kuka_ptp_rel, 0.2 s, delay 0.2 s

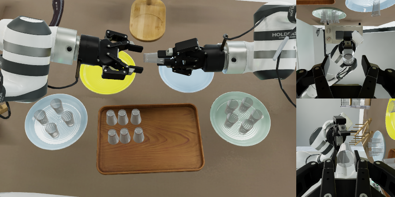R joints 16 16 -1 -127 98 96 -53, 475 -18 193, -9 100 1, -1 0 -100, 33. L joints -24 0 0 -136 -96 118 -46, 466 38 195, 7 -96 -27, 100 7 0, 67. Camera -16 3 850, 49 1 -87, 6 -100 2

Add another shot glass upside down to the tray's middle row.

R: GRIP(0.2)
L: PTP_REL {A1 0.12, A2 2.07, A3 0.22, A4 -0.10, A5 -3.49, A6 -3.89, A7 3.20}
L: GRIP(67.2)
